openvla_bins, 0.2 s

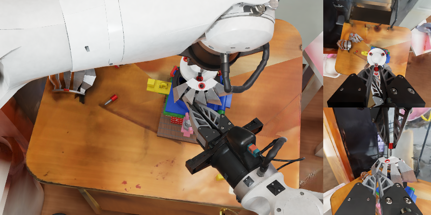R 54 5 786, -57 -70 44, 82 -48 31, 1. L 69 -72 737, -3 17 99, 100 -1 4, 11. Camera 924, 0 -39 -92

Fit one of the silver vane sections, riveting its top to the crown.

128 129 132 128 128 128 0 128 128 128 128 128 128 0
